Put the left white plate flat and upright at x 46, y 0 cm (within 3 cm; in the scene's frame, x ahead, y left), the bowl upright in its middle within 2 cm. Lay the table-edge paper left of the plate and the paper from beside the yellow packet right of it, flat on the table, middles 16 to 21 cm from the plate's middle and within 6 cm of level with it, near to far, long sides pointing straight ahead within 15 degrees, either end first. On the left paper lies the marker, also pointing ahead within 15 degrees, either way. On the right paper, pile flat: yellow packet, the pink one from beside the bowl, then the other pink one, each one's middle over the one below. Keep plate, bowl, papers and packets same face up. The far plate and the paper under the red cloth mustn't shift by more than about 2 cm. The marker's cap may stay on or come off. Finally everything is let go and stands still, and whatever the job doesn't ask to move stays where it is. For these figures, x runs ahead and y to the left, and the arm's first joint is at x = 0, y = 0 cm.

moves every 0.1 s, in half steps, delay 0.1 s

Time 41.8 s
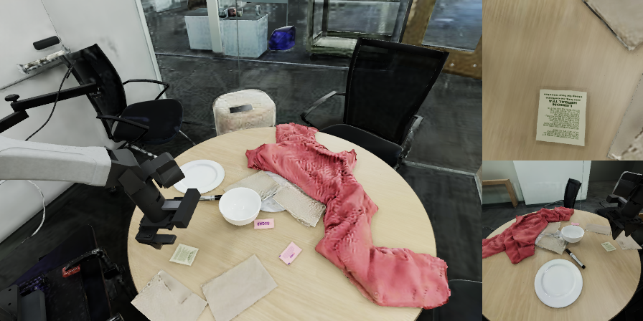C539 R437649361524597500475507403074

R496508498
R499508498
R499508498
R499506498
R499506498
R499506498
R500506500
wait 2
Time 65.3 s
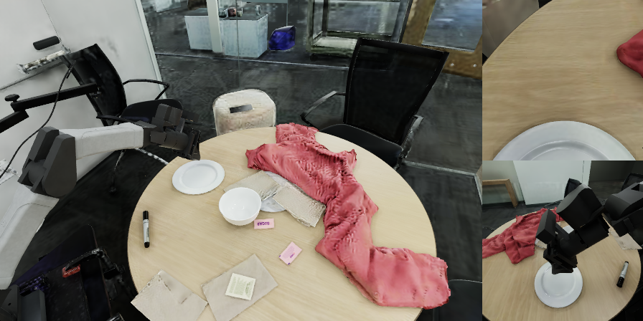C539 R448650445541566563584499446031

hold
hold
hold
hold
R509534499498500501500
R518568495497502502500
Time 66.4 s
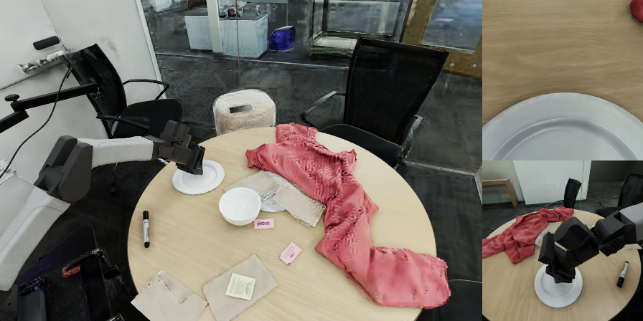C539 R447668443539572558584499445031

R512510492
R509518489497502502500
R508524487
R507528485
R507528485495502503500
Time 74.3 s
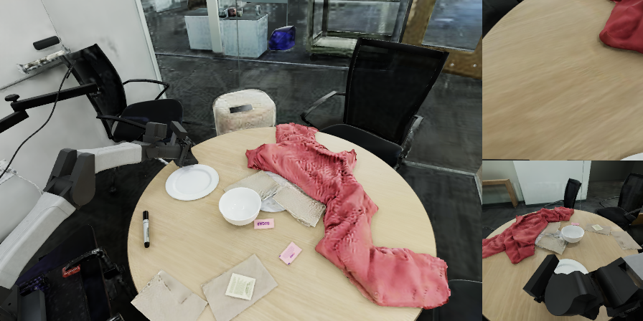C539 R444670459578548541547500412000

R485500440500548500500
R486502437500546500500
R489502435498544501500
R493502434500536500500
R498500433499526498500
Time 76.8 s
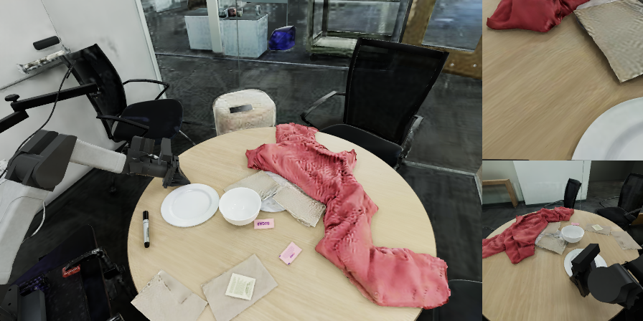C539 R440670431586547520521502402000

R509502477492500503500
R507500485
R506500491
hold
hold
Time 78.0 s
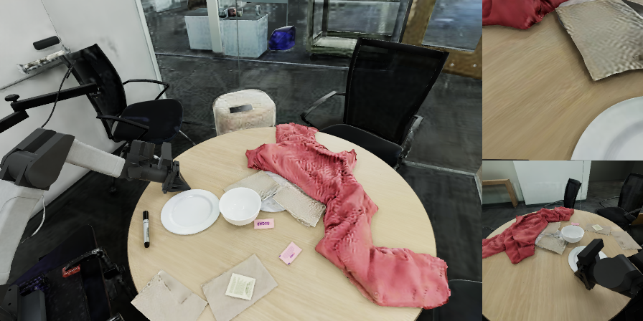C539 R441670422586548519521500402000

R492502457497486499500
R493502459496484501500
R494502460496482501500
R496502462496482501500
R496502462497482499500
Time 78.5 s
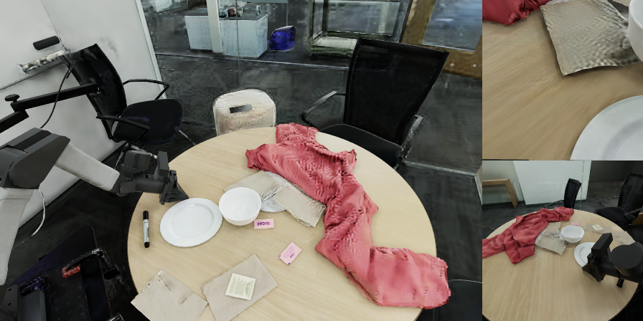C539 R441670411584547525529500404000

R498502462498484501500
R500502461496484501500
R503502462496486501500
R503502462497486499500
R501502477497490499500
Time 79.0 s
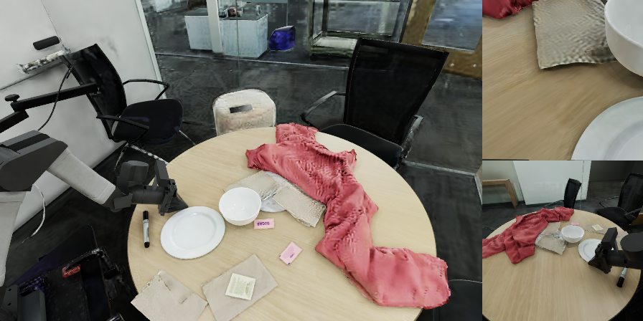C539 R443670401582548532536500407000

R501502480497490499500
R502502482497492499500
R504502478497492499500
R504502485
R502502489
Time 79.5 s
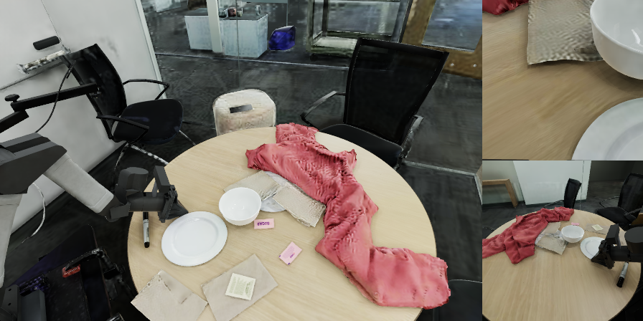C539 R443670397580548535540500409000

R504502488
R503502483499498498500
R505502482
R505502482497498499500
R505502487
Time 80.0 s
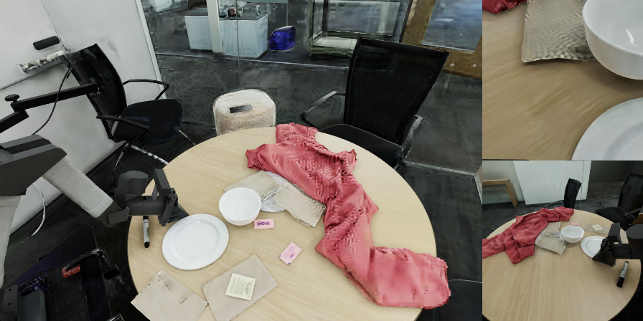C539 R444670394579548538543500410000

R504502492
R502502496
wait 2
R494496516
R487492534
R479484551
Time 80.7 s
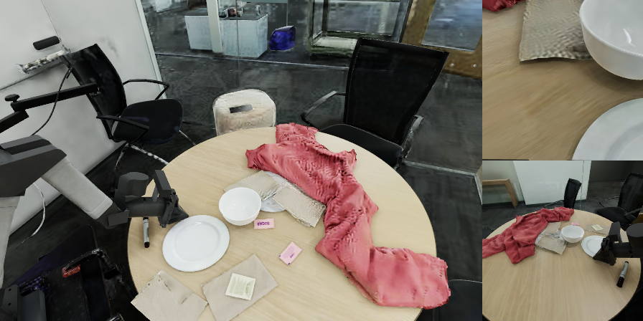C539 R444670393579549537543499410000

R475478563503500498500
R485432576518496490500
R494386587533494484500
R506366559539506493500
R517358525540518502500
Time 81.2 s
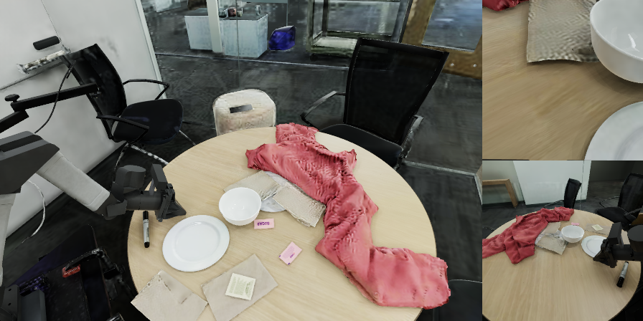C539 R442664396581548534541496409000

R520394472534536521514
R521432432528550534506
R524454411526558541507
R525456417529562538500
R530450428532562536510
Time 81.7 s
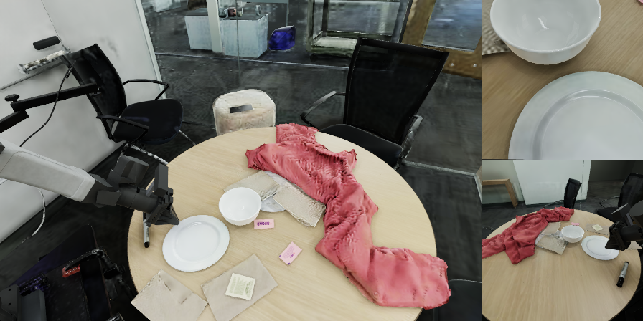C539 R441659371570571505508499400009

R533448436534560535500
R534452437531560534508
R534458437529558536505
R536464446529552531507
R538474452527548528500
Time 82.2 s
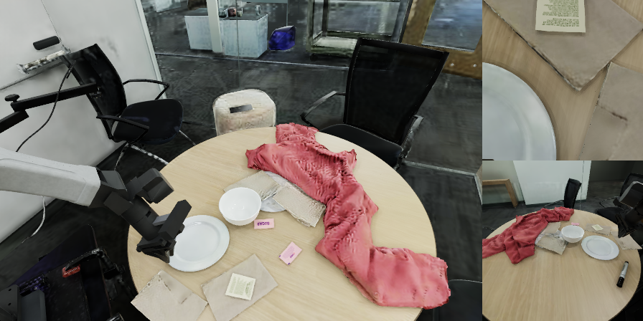C539 R442654344540590480464496407018

R533488474522536521508
R528498491519528516506
R524498517516514506500
R526496533516506499500
R526494541514502495500
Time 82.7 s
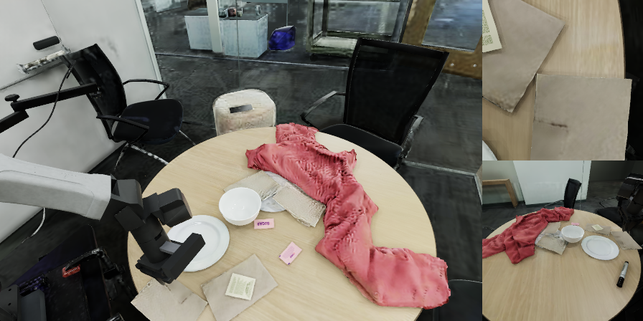C539 R443653334523595478448493415027

R526494538511502495500
R525494536511502495500
R524494535511502495500
R518496529509502496500
R512498521505500497500
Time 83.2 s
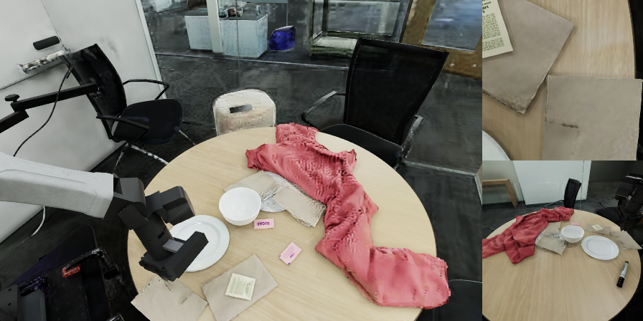C539 R445653336524595481447497416027

R507500514
R502500511
R502500506
hold
hold
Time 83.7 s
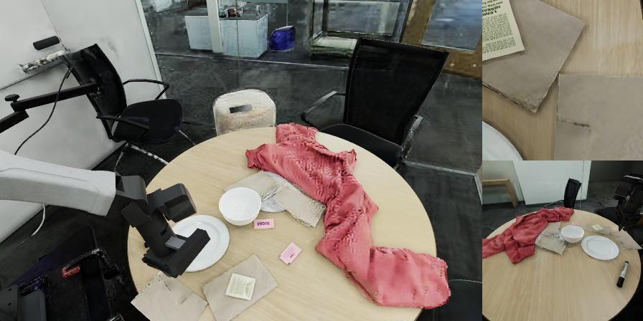C539 R446653338525595482447498415027

hold
R523516494495502493500
R544532489490504485500
R551554482483506483500
R546564471475508485500
R519564468476506497500
R496556469480504506500
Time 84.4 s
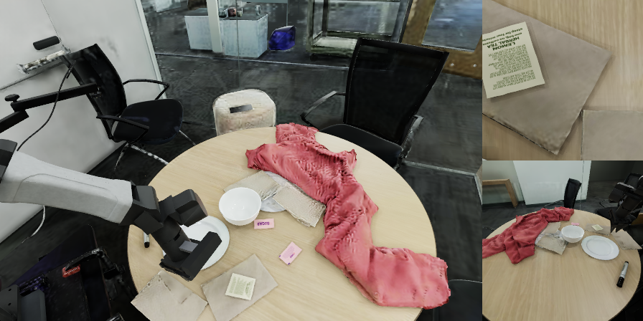C539 R456663338534591477445499416027

R490538475486504507500
R492526481489502505500
R494520485491502504500
R494518485493502505500
R494516487493502505500
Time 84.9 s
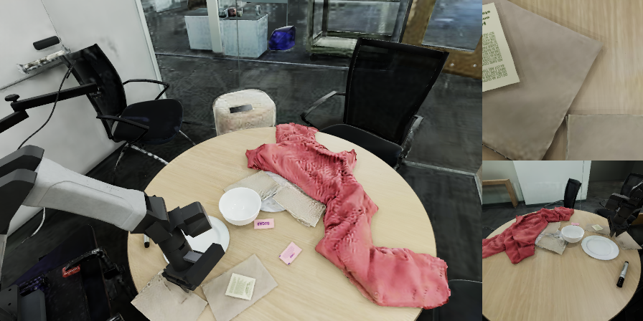C539 R454670336529592472445492417027

R493518486493502505500
R493518486493502505500
R491516487493502505500
R491516487493502505473
R491516487493502505473
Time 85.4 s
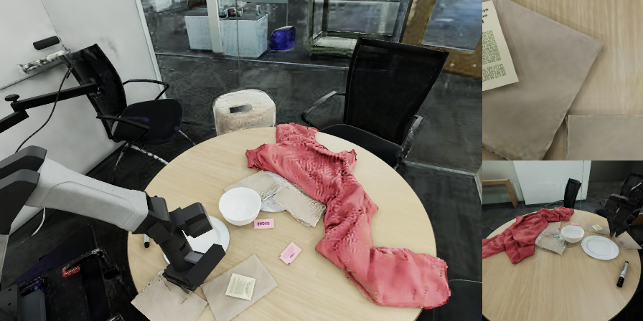C539 R454670335528591470445490417013

R493518490497500502487
R494518495499500503493
R492516496499500503493
R492516496499500503493
R495508496500500500493
R501498497
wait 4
R504480499503502493493
R511460502504500488493
R522412507510500476493
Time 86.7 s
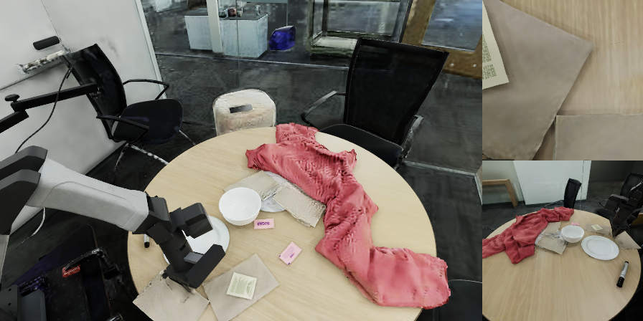C539 R454670335528591470445490417007

R534366511514502464493
R530328526517500454493
R524318539518498449493
R495352564510472472493
R469392582497446495493
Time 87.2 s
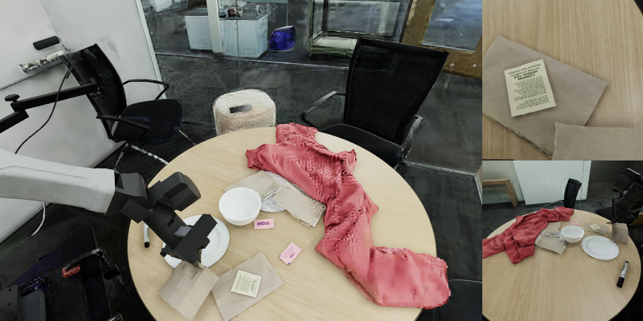C539 R462643342553583481448514416007

R452424603485426510493
R452426623485416510493
R454434631487410509493
R452454628485410510493
R453478618482414512493
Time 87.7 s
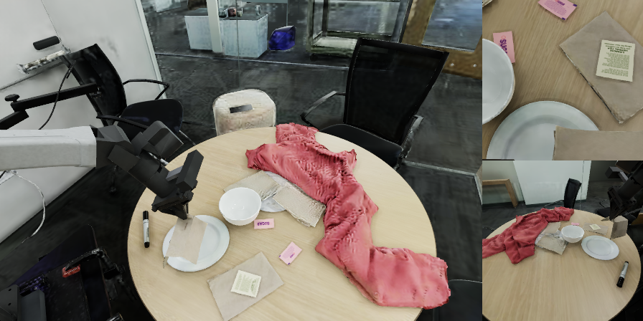C539 R453631367551586502496504400007

R454488612482418512493
R461502619490430507493
R469512624494442502493
R472532621497450499493
R474548617497452499493
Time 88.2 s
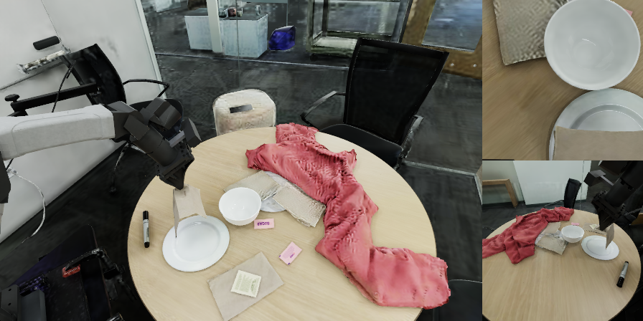C539 R446634394543589517539499408007

R476560602497464499493
R480562591499474498493
R479562578499484498493
R478562571502492499493
R478564566
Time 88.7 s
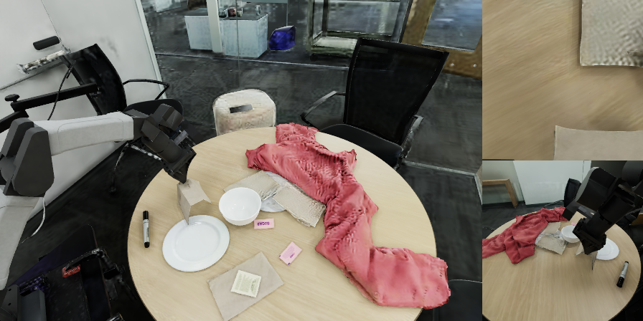C539 R442650414539589524554499416007

R475570563502500499493
R477564555
R481550542
R491530533
R499516527501504494493
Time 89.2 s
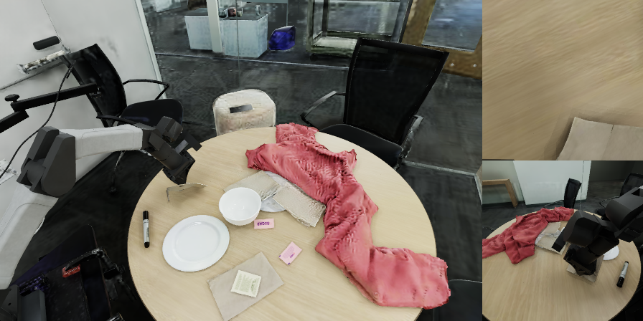C539 R436666425537589525556500417007

R502506520500504493493
R500504514500504493493
R501498509498504494493
R502494503
R504492499
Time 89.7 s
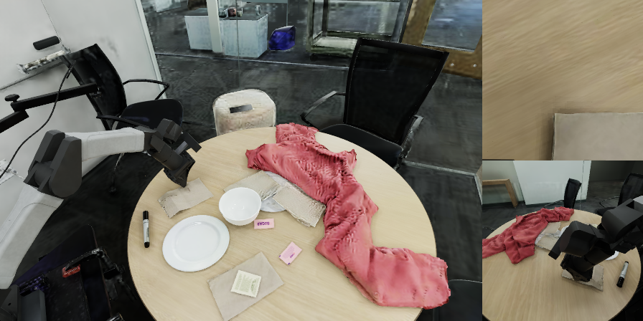C539 R436668428538588526556501417007

R502492496
R502492496498502497517
R501492497498502497517
R500492500499500498515
R500492500
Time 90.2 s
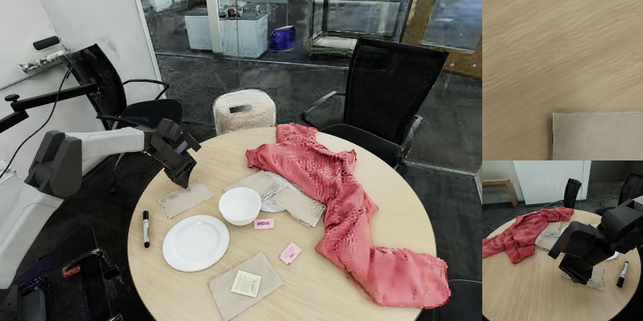C539 R436668427540588525555499416023

R501494502
R501496502
R501496502
R500496500
R501496502
R500496500
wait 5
R505466507505500497500
R508436512513500494500
R504402502515490490500
R499370491517480486500
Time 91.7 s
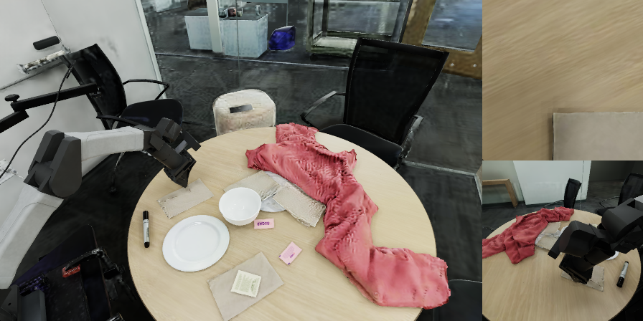C539 R437665428541587527555500417023

R483390454505456489500
R468428422491438494500
R452476392477422499505
R452506378471416500505
R452512375471412500506
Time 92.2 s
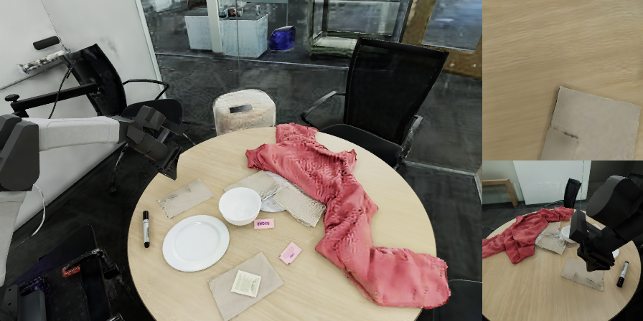C539 R430652413533587535580494440028

R453500382474410498500
R453488389479408498506
R454484391481408496500
R455490393481412496505
R457496396479416498500
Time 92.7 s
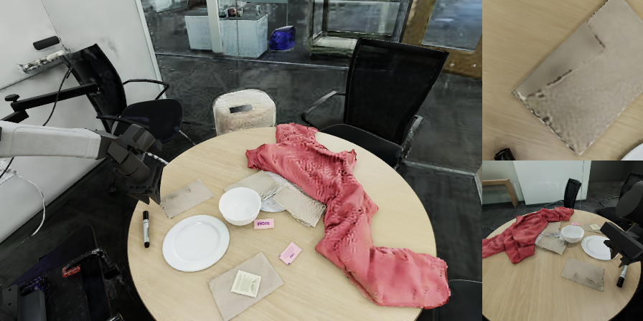C539 R420652389514594531599488491035

R466498416484430499507
R476498437490442500505
R489496464497462499500
R494496480500478500500
R496496488501488502500
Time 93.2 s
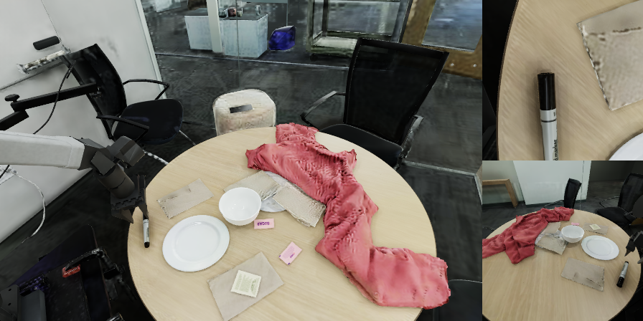C539 R416652378505596526596488525042

R495496489
R495496489
R494496487
R495498489
R495500493
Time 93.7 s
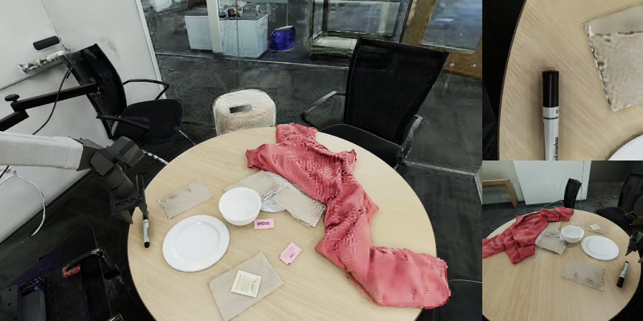C539 R415651377504596527596488527042

hold
hold
hold
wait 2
R502518520507500503500
R502536542515496507500
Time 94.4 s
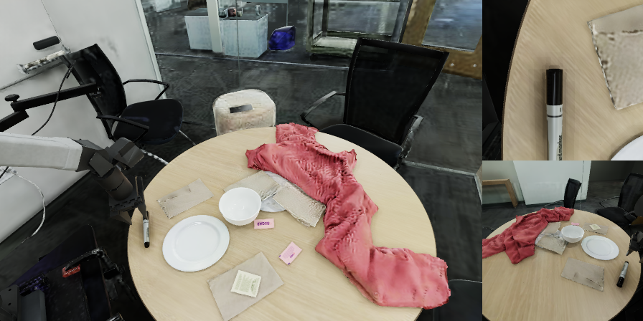C539 R415652378503596528595489528042

R500562556518494512500
R490592553515492519500
R480600524501494523500
R474590498490496521500
R479570490489498515500
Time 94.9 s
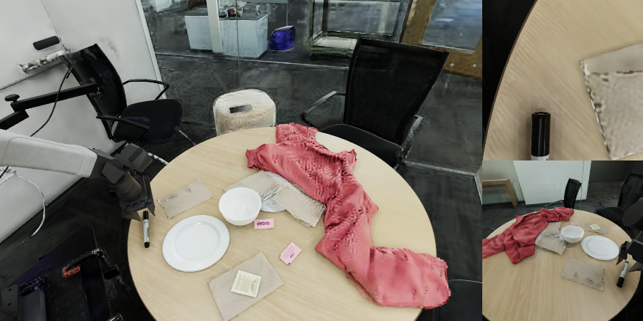C539 R415662386496593537595492529042

R486556490489500512500
R489550491490500510500
R489550491490500510500
R490550490490500510500
R490550490490500510500
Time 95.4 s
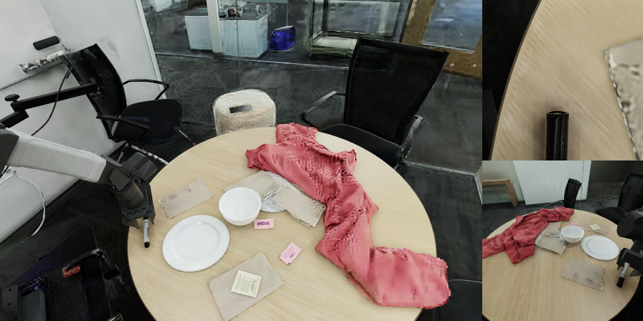C539 R413668384492594533595498530042

R493542493492500506500
R495532496493500505500
R496526498495500503460
R496526498495500503460
R496526498495500503474
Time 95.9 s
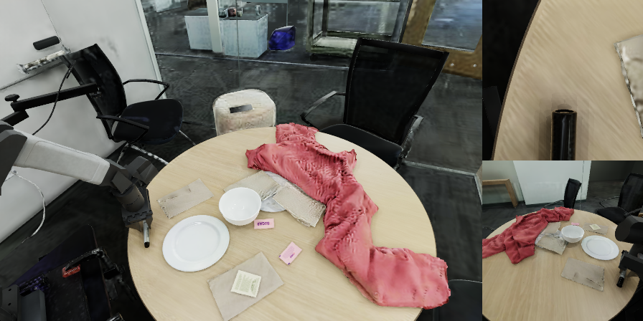C539 R412670384490594532595500530014

R498526497495500503486
R498524497495500503486
R496524498495500503486
R502512503498500501490
R506498508502500499490
R506500508
R506500508
R506500508
R506500508
R506500508
R505500507
R505500507
R505500507
R505500507
R505500507
R503500505
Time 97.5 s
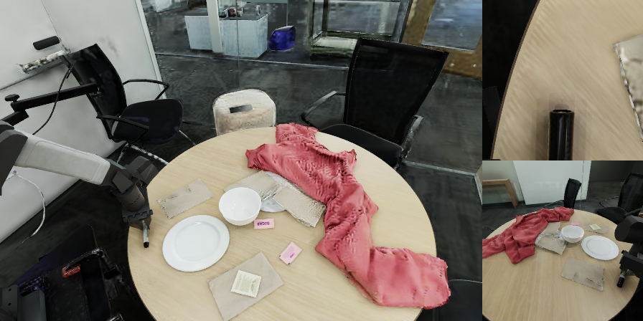C539 R413670384490594532595500530014

R501500504
hold
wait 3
R508470512508500494490
R518440522515500487490
R534422542521518485490
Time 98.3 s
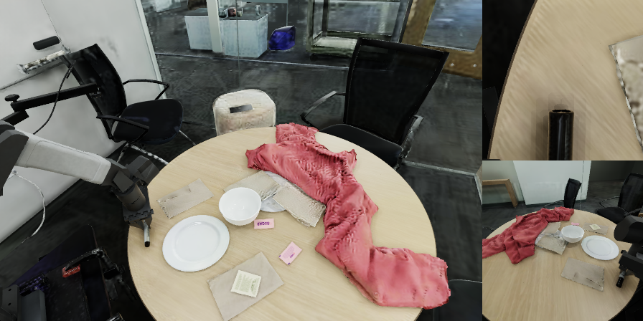C539 R413670385491594533595499530014

R548406559523538484490
R558418570518562490490
R562436569512580496490
R559460564507590503490
R550490555501594512490
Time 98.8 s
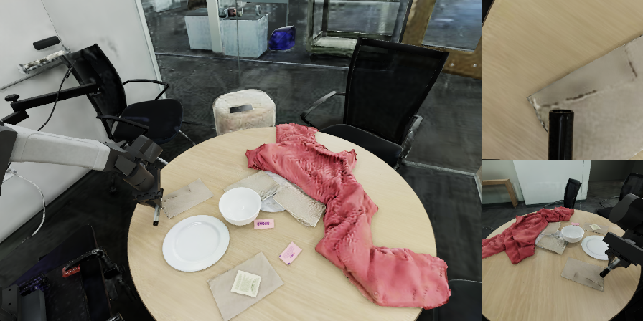C539 R426657400510589545599491496014

R543508545496598515490
R542506546496598515490
R548498552499600513490
R551492557501600509490
R544502550500594507490
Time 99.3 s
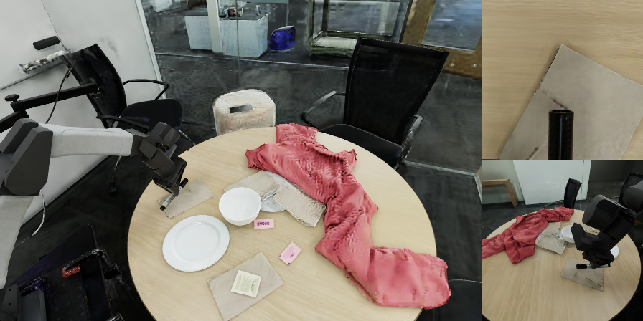C539 R435659412523591533582500442014

R534516539499586506490
R517532517495560506490
R504540502492536506490
R495532493491520504490
R494522492491510501490
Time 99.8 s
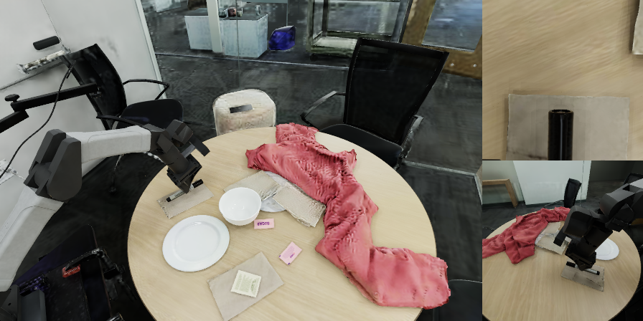C539 R440665417528593522558502419014

R495512493494506499490
R495508493494504499490
R495504493494504499490
R495504493494504499490
R498496497496504498524
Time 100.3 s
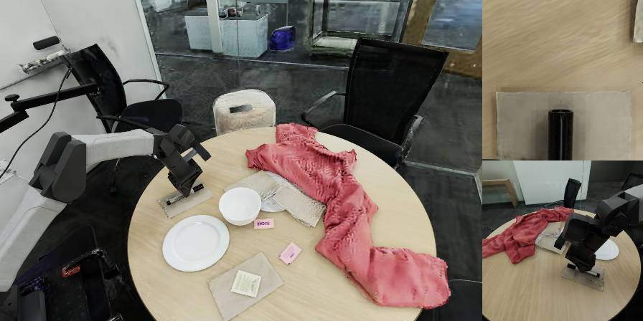C539 R439669416527594520556501417014

R499486498498504497523
R499488498498502497521
R498490497
R498490497
R498490497
R498490497
R498490497
R498490497
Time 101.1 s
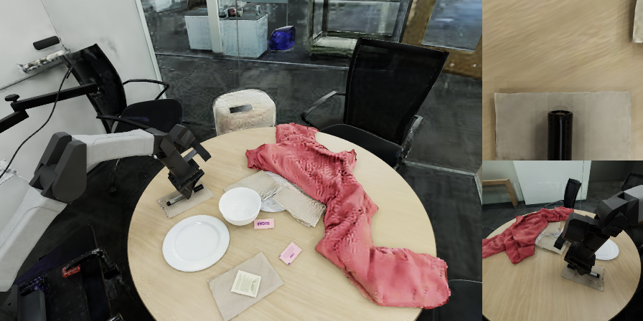C539 R439669416528594519556501417037

R497490499
R498490501
R501490502
R501490502
R501490502
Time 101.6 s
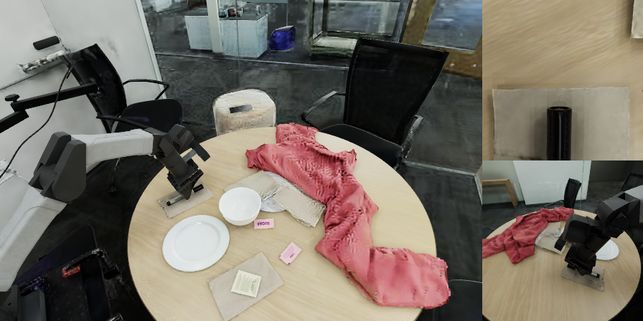C539 R439669416528594518555499417037

R501490502
R505466507507500495500
R508440512510500493500
R529402507513500484500
R547372501516500477500
R580378469507498468500
R606400439495496465500
R630428410485496464500
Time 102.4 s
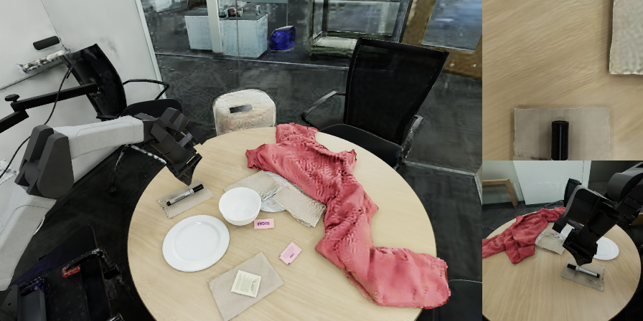C539 R446650416540588525556498417037

R639448395479498463500
R622452409482496466500
R598448427484492470500
R567452446486492476500
R552456462489492481500
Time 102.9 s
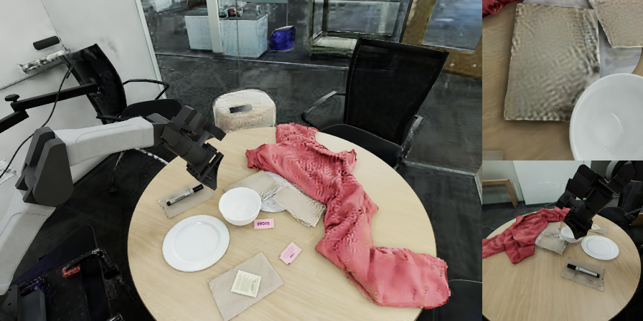C539 R469644400556582515553479418037

R532466476494494487500
R521472485498496489500
R518472490500498493500
R515474490501498494500
R512476489
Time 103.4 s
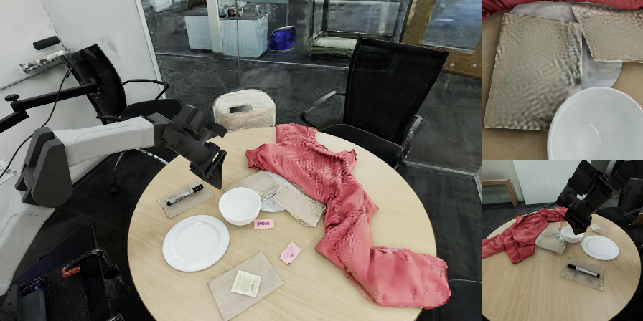C539 R471643399558580515555475420037

R512476489
R510478490
R507486493
hold
R497510499
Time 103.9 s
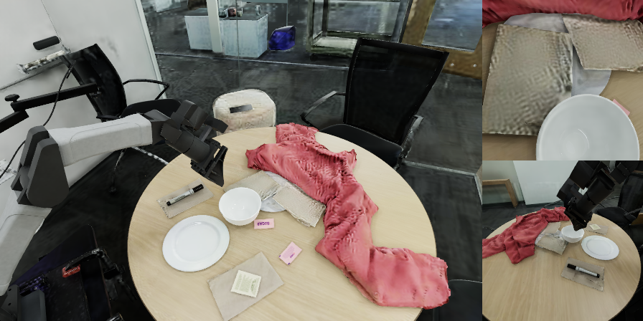C539 R473638397561578516554474420037

R496514501
R496514501
R496514501
R496514501
R496512501
R496510501
R497510502
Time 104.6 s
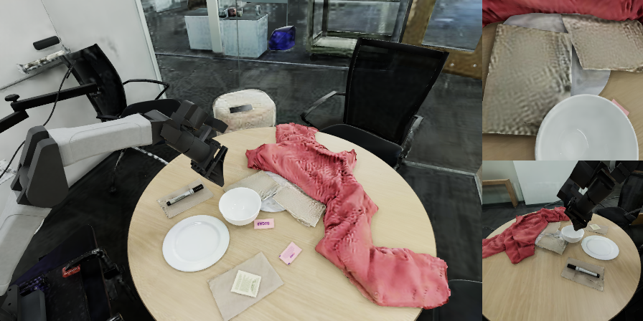C539 R473639397561578516554474420037

R497508502
R497506502
R498506501
R498506501
R498506501
R498506501
R500506500
R500504500
R500504500
R500504500
R500504500
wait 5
R515522514504500495500
R532540529508500490500
R539570536509500489500
R537598533506502491500
R520602515498502501500
